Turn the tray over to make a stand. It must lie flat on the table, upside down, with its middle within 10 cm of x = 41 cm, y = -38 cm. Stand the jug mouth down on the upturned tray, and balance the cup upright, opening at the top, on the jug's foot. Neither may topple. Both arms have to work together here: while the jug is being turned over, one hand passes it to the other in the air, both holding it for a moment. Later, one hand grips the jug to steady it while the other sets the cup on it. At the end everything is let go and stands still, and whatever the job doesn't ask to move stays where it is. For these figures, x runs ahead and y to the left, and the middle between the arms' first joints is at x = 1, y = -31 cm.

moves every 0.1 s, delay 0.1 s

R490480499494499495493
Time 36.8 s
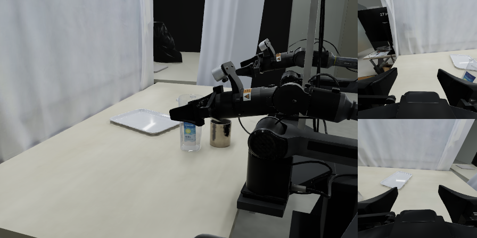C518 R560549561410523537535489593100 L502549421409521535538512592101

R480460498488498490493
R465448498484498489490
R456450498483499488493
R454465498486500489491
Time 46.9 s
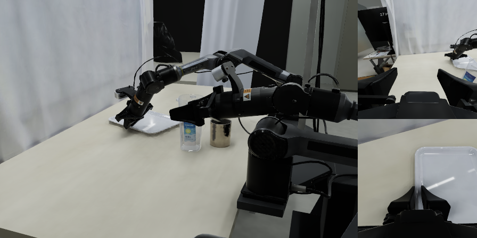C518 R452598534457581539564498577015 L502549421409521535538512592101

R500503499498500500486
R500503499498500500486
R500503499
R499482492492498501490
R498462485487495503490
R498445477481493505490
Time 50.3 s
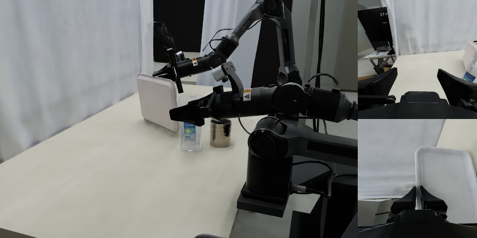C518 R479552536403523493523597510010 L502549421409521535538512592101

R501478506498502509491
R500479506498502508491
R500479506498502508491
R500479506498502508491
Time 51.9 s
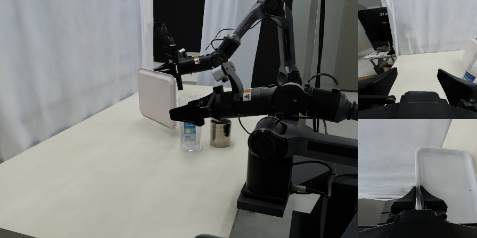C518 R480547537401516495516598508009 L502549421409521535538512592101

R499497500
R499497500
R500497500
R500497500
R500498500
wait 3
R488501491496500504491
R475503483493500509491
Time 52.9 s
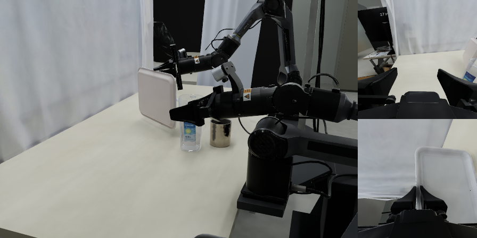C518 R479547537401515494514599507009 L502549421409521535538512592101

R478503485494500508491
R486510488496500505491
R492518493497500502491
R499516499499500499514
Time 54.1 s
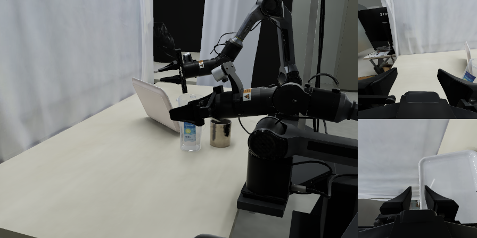C518 R485552543402517497516598511034 L502549421409521535537512592101

R528554515512499479511
R526556513511499480517
R525557512511499480512
R522560509511499480521
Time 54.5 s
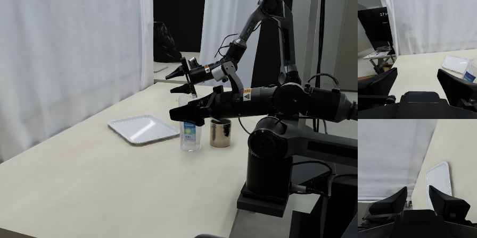C518 R492563548405531499530593521055 L502549421409521535537512592101

R520565507511499479516
R517562505510499480517
R515557504508500481511
R513549502506500483509
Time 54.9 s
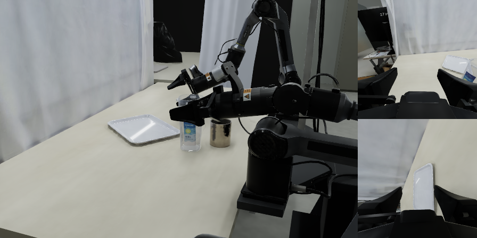C518 R496575550409542502541586531081 L502549421409521535537512592101

R511543501505500485500
R513534501503499488500
R516527504502499490500
R522520508501499491500
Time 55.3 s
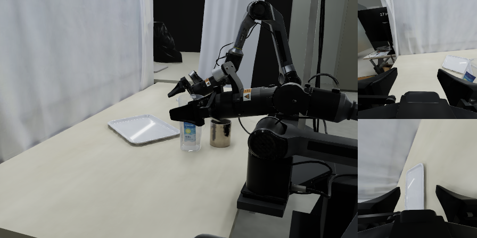C518 R497582552413548505547582534087 L502549421409521535537512592101

R528518511501499492500
R524500508500499493500 L501498512500506499500
R518483503500499494500 L501496523501512498500
R513483500500499493500 L501494526501513498500
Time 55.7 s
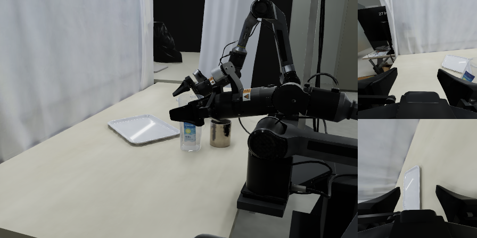C518 R502579555413549505548581534087 L502549423410523537540512591101

R510485494499499493500 L501489528502513499500
R506484489497500495500 L502488530502514498500
R503480486497500497500 L502489531502514498500
R500482477495500500500 L503489532502514498500
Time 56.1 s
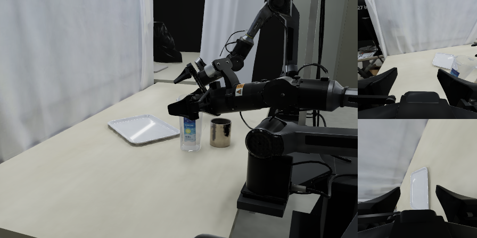C518 R502568554412547504546583533087 L503549432418527551555510583101

R499484472493501502500 L504490533502514499500
R498486469491502504500 L505491534502514499500
R499495479494502501500 L503491524502509499500
R501493478493503502506 L505492526502509499500
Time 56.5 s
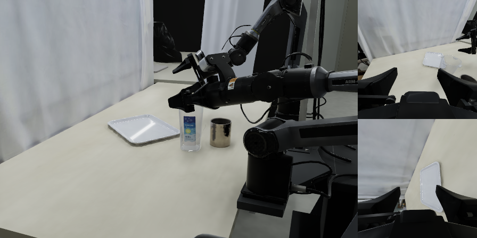C518 R501558545408540502539589526087 L505548442428529563567508574101

R502488473492503504506 L507494531502511498500
R503484469491503505500 L508495535502513498500
R507485469489504505500 L511495538502514498500
R511487470488505504500 L514496539501515498500
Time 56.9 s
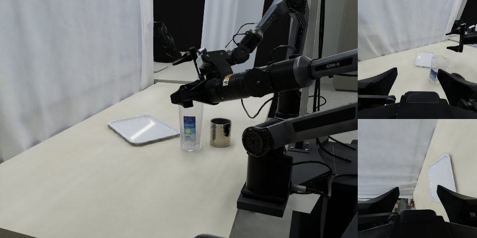C518 R501550537405530502530594516093 L507548451438532572577505564101

R512489472488505503500 L514496537501514498500
R509499482493503499500 L509496524502509499500
R510505486495502497507 L508496520502507499500
R510506486496501496507 L509498519502507499500
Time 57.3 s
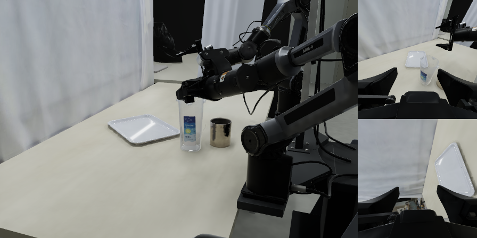C518 R503544529403523505523597501094 L512548461450534579585503553101

R511506486495501496500 L510498520501507499500
R510508488496501496500 L508497518502507499500
R508509489497500496500 L507496515502506500500
R507510489498500496500 L506496513502505499500
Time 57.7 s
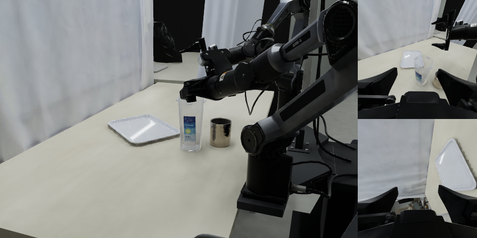C518 R506542527403522507522597494099 L515549465456536582588502547101

R507510490499499496500 L506496512502504499500
R507510490499499496500 L506497512502504499500
R507510490499499496500 L505497512502504500500
R506511490499499495500 L504496511502503499500
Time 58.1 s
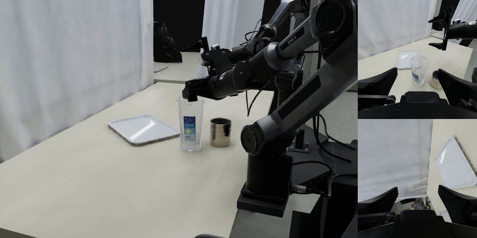C518 R507541525403521508521597490099 L516550468460536584591501542101

R505512492500498495500 L503495508
R503512493501498495500 L502495506
R502511493502497496500 L501496505
R502512493502497496500 L501496504
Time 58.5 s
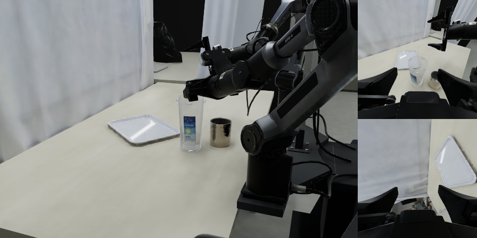C518 R508541525403522509521597488099 L517550469461536585591500541101

R501512493502497496500 L501496504
R502512493502497495500 L501496504
R502513493502497495500 L501495504
R502513492502497495500 L501495504
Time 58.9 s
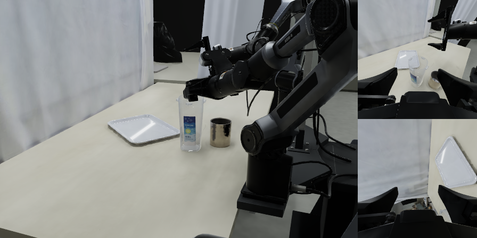C518 R508540525403521509520597488099 L517550470461536585591500541101

R501512492502497495500 L501496504
R501512493502497495500 L501496504
R501512493502497495500 L501496504
R501512493501497495500 L501496504
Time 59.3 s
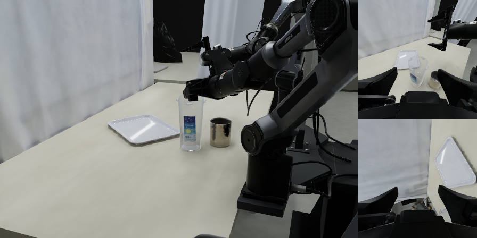C518 R509540525403522509521597488099 L517550470461536585591500541101

R501512492501497496500 L501495504
R501512492501496496500 L500496503
R501512492501497496500 L500497502
R501512492502496495500 L500498502
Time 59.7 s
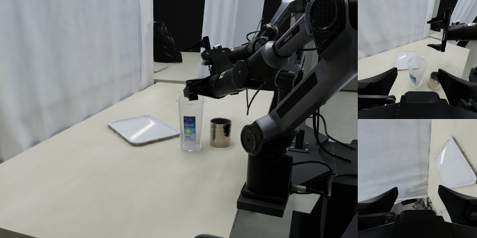C518 R509540525403522509520597488099 L517549470462536585591500541101

R501512492502496495500 L499498501
R501513492502496495500
R501513492502496495500
R501513492502496495500
R501513492502496495500
R501513492502496495500
R501512493502497496500
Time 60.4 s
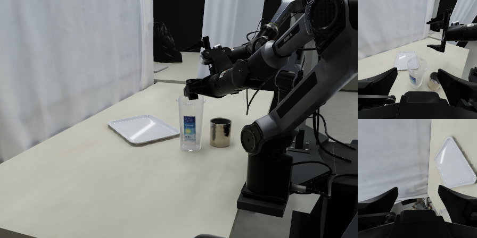C518 R509541524403522509521597488099 L517549470462535586592500540101

R501510495502498496500
R501508496502498497500
R501508496501498497500
R501507497
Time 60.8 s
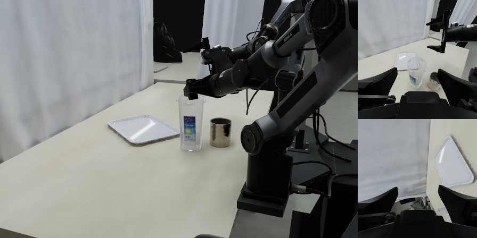C518 R509541524403524507523597489099 L517549471462535586592500540101

R500506498
R500506498
R500505498
R500505498
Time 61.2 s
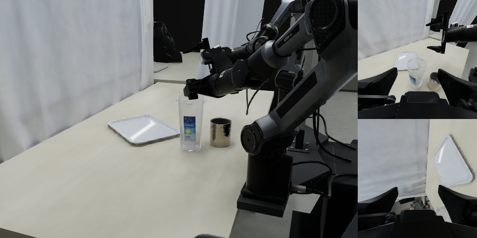C518 R509542523403524507524597489099 L517549471462535586592500540101

R489507505499493495491
R478509512496487492491
R474514513498485486488
R476519510501485481492
R480525509507488479491
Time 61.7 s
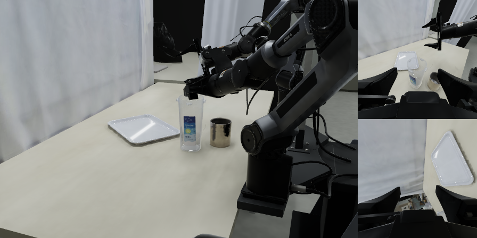C518 R502544527406533495533594489085 L517549471462535586592500540101

R484529510510490477494
R487530510512493478492
R488530510513495479494
R490531510514495479492
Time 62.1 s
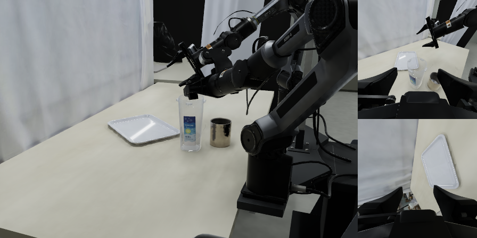C518 R496551530417554489554584505074 L517549471462535586592500540101

R491532510513496479494
R492533509512494478493
R493533508512494478495
R495533508513494478493
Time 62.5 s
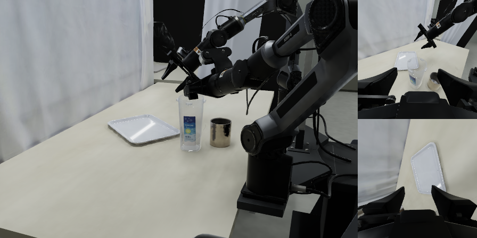C518 R492560533431572494570569521065 L517549471462535586592500540101

R496534507512494478494
R497534508513494479493
R497534507513493479495
R498534507513493478493
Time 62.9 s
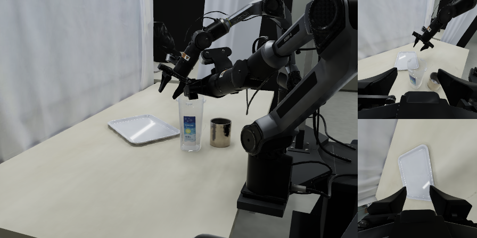C518 R490569535449586501581548534055 L517549471462535586592500540101

R499534507513493478495
R501532505513493479493
R502528504511494482494
R502524503509495485500
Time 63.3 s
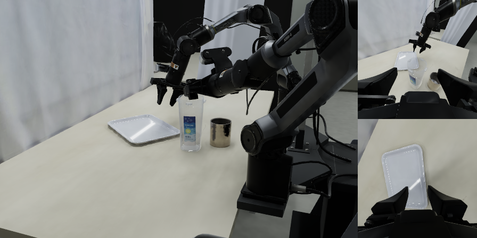C518 R488579538469594510586524545046 L517549471462535586592500540101

R503516502506497490500
R503513502505498491495
R503512501505498492495
R503513501505498491500
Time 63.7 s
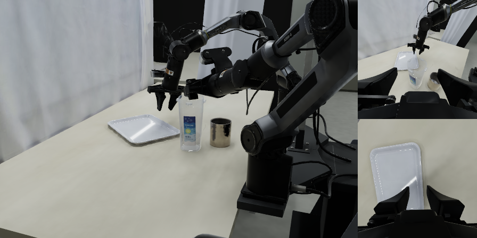C518 R487583539477596515586512549041 L517549471462535586592500540101

R504514501505498491500
R504513501505498491500
R503513501505498492500
R504510501504498493500
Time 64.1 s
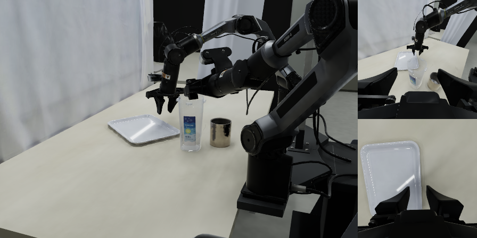C518 R487587539484597519586504552040 L517549471462535586592500540101

R504507500502499495500
R504505499501500497500
R504504499
R504504499
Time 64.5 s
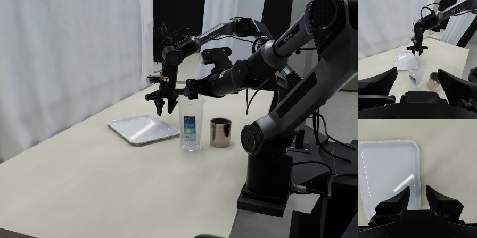C518 R487588540487597521585500553040 L517549471462535586592500540101

R503504499
R504504499
R504504499
R504504499
R503504499
R504504499
R503504499
R503504499
R503504499
R503503499
R503503499
R503503499
R503503499
R503503499
R503503500
R502501500
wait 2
R500504501
R499506501
R499507501
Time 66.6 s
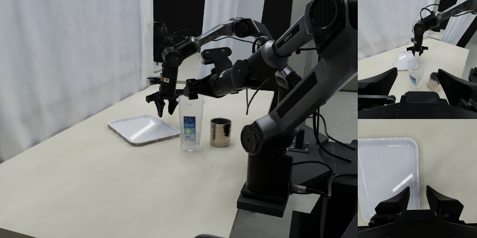C518 R488589539488597521585499553040 L517549471462535586592500540101

R498508501
R497508502
R497508502
R497508502
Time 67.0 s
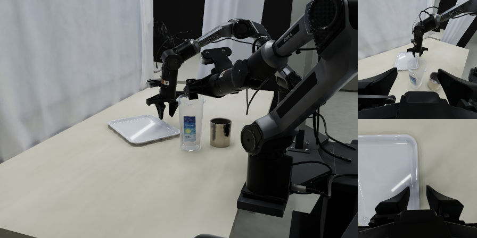C518 R488591540490597522585497553040 L517549471462535586592500540101

R496509502
R496508503
R497509503
R497510503
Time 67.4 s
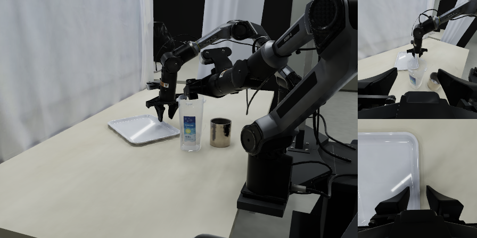C518 R488594540490597522585497553040 L517549471462535586592500540101

R497509503
R497510504
R497510505
R497509505
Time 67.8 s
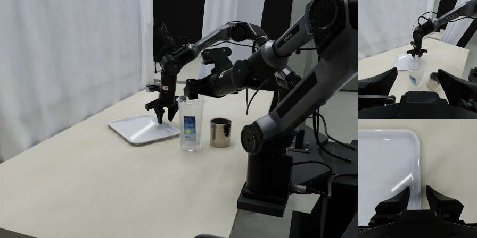C518 R487596540490597522584497554040 L517549471462535586592500540101

R497509505
R497510505
R497509505
R497509505
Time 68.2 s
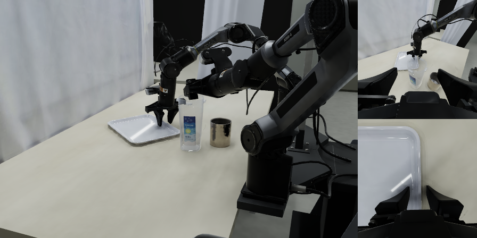C518 R487599540490597522584497554040 L517549471462535586592500540101

R497510505
R497509504
R498511505
R500500500500500500500
